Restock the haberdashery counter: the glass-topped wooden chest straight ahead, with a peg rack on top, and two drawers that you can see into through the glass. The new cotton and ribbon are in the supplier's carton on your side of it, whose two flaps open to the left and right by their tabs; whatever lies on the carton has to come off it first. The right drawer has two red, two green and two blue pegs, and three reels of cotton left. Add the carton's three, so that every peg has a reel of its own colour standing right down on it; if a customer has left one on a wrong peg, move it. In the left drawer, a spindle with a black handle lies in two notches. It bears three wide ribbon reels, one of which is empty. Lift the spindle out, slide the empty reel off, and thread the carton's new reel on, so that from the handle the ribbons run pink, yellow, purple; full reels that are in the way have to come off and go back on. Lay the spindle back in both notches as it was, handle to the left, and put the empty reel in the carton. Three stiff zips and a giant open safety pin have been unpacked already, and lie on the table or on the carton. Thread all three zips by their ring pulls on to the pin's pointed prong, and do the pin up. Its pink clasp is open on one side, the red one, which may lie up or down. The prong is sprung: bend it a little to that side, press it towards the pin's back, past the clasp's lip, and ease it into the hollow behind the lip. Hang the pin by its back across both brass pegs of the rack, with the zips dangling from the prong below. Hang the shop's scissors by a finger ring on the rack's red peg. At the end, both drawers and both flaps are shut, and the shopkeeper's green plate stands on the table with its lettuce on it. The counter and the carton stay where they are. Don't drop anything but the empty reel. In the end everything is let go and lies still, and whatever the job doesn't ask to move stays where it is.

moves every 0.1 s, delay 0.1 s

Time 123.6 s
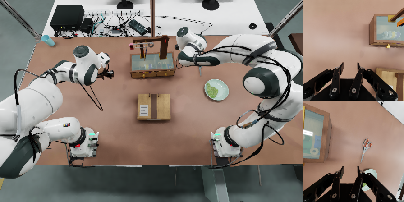C568 R570721415534593508591465523050e608607320 L414707374499598522600499508050e386598252

R526512510499515514500
R528513512500516516500
R521511511500514514500
R527511514501515514500
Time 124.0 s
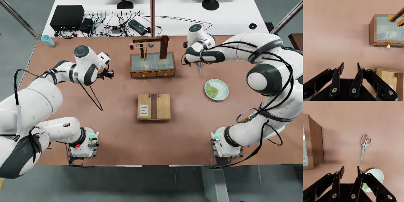C568 R579726417524597502597476509050e612606321 L414707374499598522600499508050e386598252

R528512516501516515500
R522510514501513513500
R526511519501511511500
R526512523501510510500
